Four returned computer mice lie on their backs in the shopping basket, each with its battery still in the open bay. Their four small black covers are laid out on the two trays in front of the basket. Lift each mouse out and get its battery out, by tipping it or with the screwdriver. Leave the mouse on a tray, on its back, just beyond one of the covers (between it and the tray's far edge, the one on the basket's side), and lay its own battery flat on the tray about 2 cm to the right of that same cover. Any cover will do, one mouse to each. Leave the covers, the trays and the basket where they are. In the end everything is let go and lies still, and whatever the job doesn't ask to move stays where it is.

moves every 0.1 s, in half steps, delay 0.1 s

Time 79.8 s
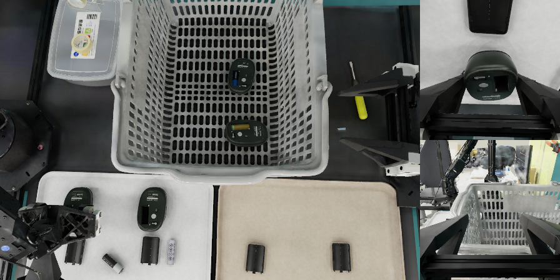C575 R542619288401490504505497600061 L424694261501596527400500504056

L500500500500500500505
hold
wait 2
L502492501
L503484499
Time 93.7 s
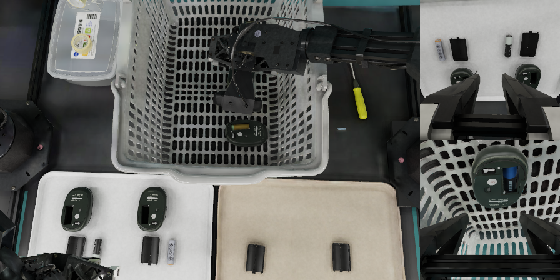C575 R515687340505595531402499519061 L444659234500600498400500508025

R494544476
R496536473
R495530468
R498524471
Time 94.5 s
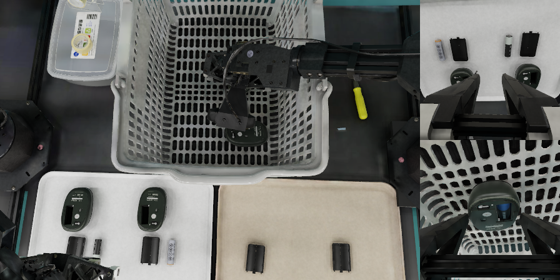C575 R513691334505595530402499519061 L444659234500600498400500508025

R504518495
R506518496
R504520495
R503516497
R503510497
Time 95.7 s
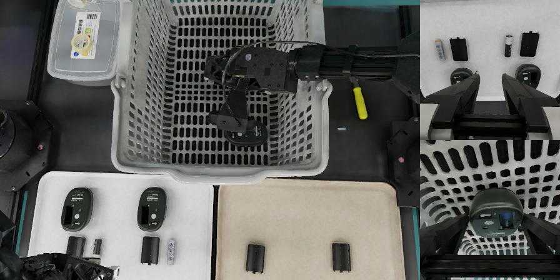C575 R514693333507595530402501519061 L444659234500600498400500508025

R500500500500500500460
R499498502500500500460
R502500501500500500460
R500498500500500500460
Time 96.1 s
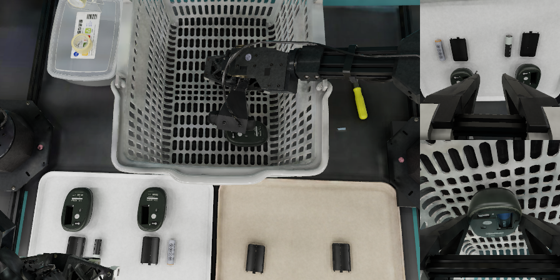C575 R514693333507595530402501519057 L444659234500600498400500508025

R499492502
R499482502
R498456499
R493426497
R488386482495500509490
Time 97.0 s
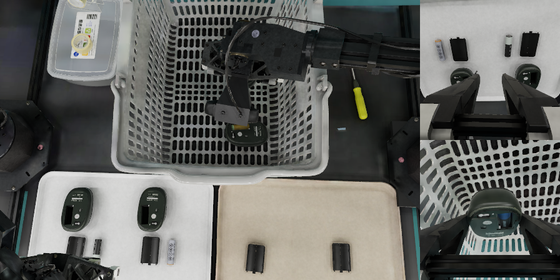C575 R513667326508598520402504521057 L444659234500600498400500508025

R490318436478498513490
R494324433478502513490
R497332435480506514490
R499362435486524514490
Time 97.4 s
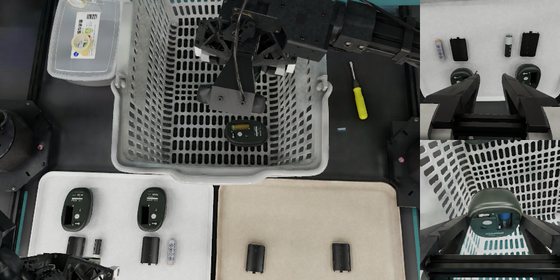C575 R512639315504600507403503523056 L444659234500600498400500508025

R500392438490542515490
R499422442495558518490
R500440444497568518490
R499448446496574520490
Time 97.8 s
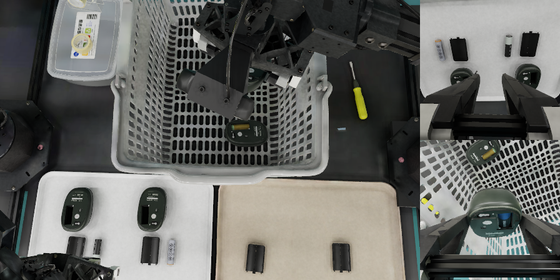C575 R511627305500600503417498556056 L444659234500600498400500508025

R501452447496576522490
R503456448494576521490
R506460446492576521490
R507462443488574519490
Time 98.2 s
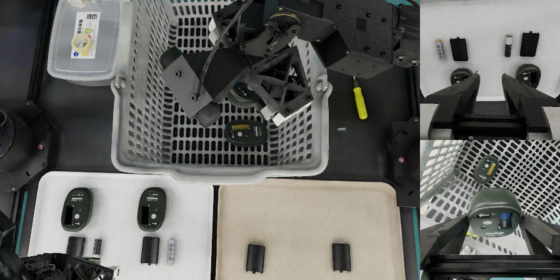C575 R510622296491600503456493590056 L444659234500600498400500508025

R507464443486572518490
R512466425487550523490
R514470409488532525490
R522478376490498531490
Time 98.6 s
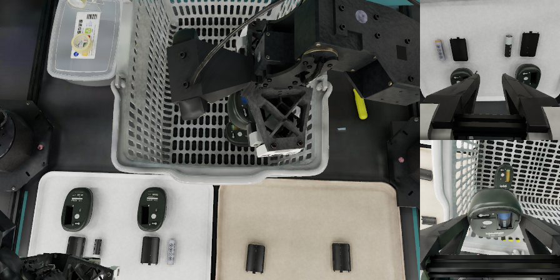C575 R511618285481598501493497600056 L444659234500600498400500508025

R530488355491474533490
R535506348491462535490
R534526350491458533490
R527554358490460531490
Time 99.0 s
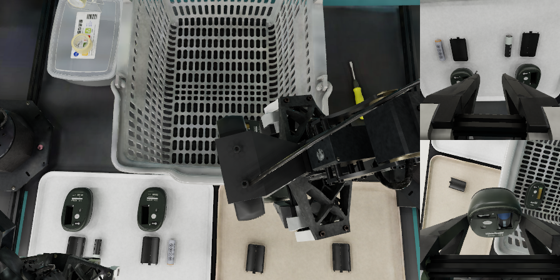C575 R517620258465593491473499596056 L444659234500600498400500508025

R523574363490462526490
R528590372489464524490
R535596376489466522490
R547594385487466523490
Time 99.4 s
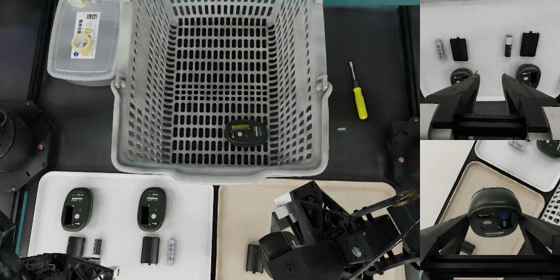C575 R523636235457587477452499588056 L444659234500600498400500508025

R553594392485468522490
R538594412482474523490
R522594427480482524490
R497596452479490526490
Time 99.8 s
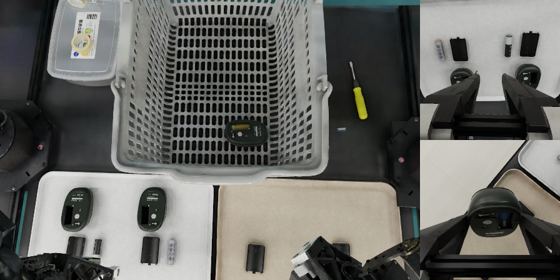C575 R531654218451578461437499578056 L444659234500600498400500508025

R483602466478496528490
R484602481476498529490
R493598491475498531490
R507582505472500534490
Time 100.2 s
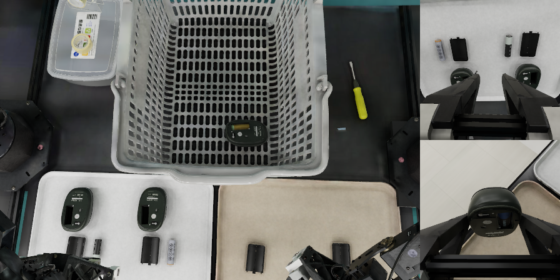C575 R530672214440563450436499577057 L444659234500600498400500508025

R516570515472502534490
R515548517474502535490
R513532511474500533490
R506516507474500533490
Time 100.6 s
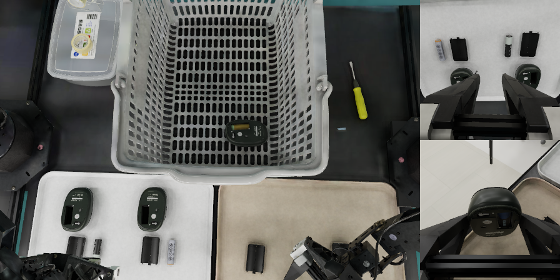C575 R533681216430541442436499577057 L444659234500600498400500508025

R504510501474500533490
R505502504476500529490
R508500507478500528490
R510498508483500521490
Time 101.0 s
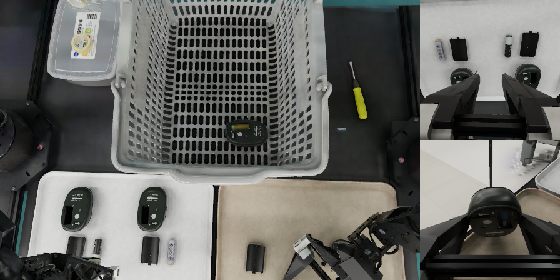C575 R533682217424519438436499577057 L444659234500600498400500508025

R508498507488500515490
R507502505495500507490
R505504504
R506504502
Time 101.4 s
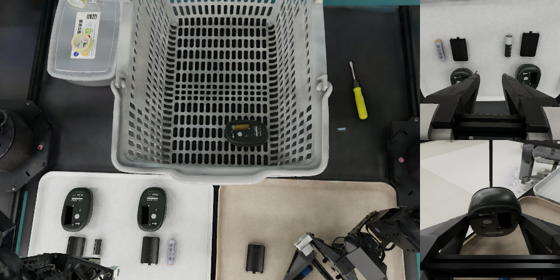C575 R534681217423510437436499577057 L444659234500600498400500508025

R506502502
R505504504
R503502503
hold
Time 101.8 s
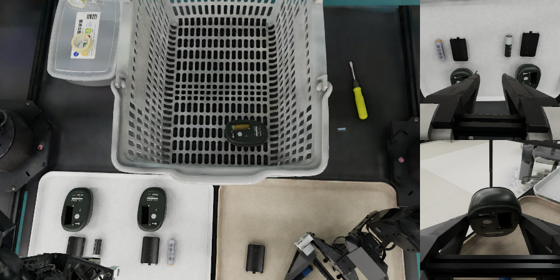C575 R534681217423510437436499577057 L444659234500600498400500508025

hold
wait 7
R499494497501498496490
R496488494505498493490
R493474495512500485490
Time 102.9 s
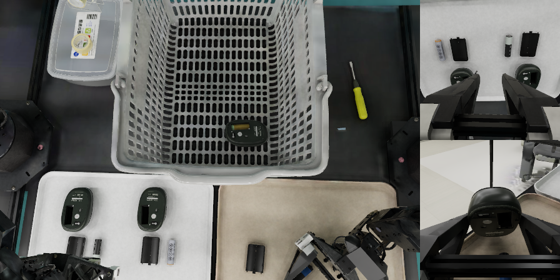C575 R535682217424514436435499576057 L444659234500600498400500508025

R490458498517502479490
R490458503524502471490
R487462510527504463490
R481468516530506460490
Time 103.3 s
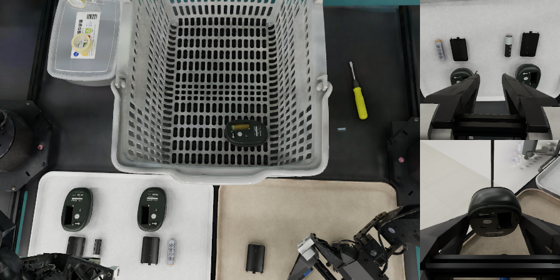C575 R534678217429537440435499576057 L444659234500600498400500508025

R474470522531510458490
R474472535533512455490
R474470544535514454490
R469476557538518451490
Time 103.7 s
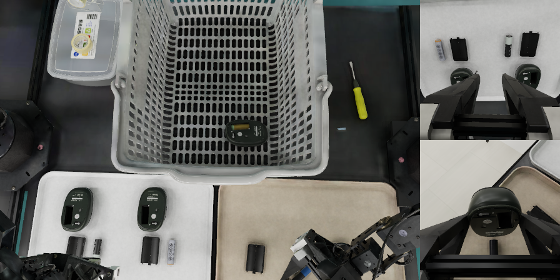C575 R532677223441568456440499580057 L444659234500600498400500508025

R465482564538520446490
R465488568538520440490
R466494571538520435490
R474494567539504444490
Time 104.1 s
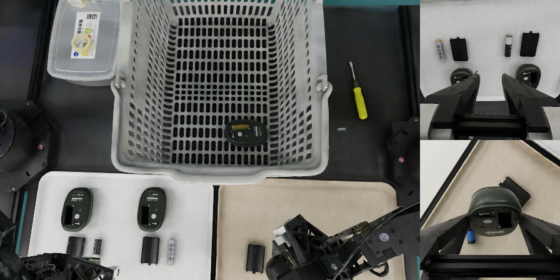C575 R528677233463590479448499585057 L444659234500600498400500508025

R477492564536488452490
R479496554533464464490
R477500549532448474490
R475506542529434479490
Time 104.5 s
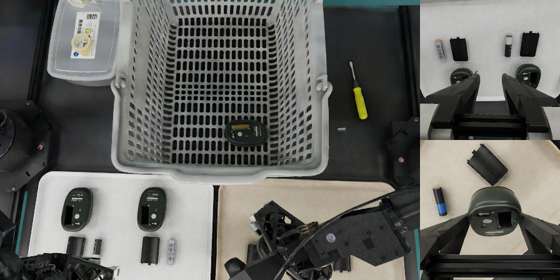C575 R526680245494600501432495573057 L444659234500600498400500508025

R474508539529430481490
R473510541528430483490
R473510543528430483490
R474512539525436484490
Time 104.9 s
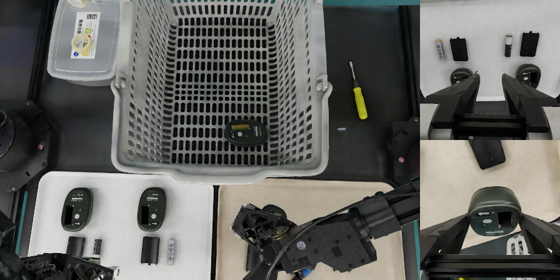C575 R524684251502598518405496532057 L444659234500600498400500508025

R475516537524444488490
R480524524518462492490
R483530515510476495490
R487526506504488500490
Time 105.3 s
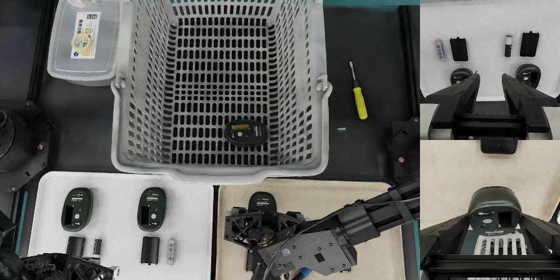C575 R522690257503595530400501505057 L444659234500600498400500508025

R491522501
R496516500
R497510501
hold
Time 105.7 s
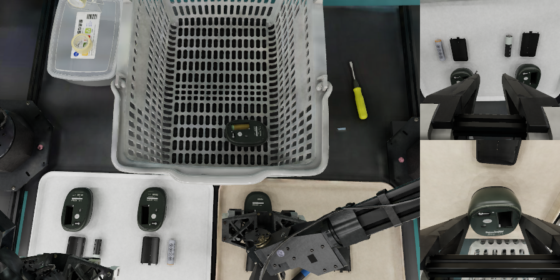C575 R521694257501595531400501502057 L444659234500600498400500508025

hold
hold
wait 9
R498498499500500500514
R498496499500500500505
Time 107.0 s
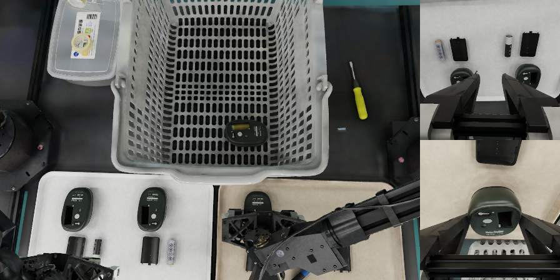C575 R521694257502595531400501502057 L444659234500600498400500508025

hold
hold
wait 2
R498490499
R496480499
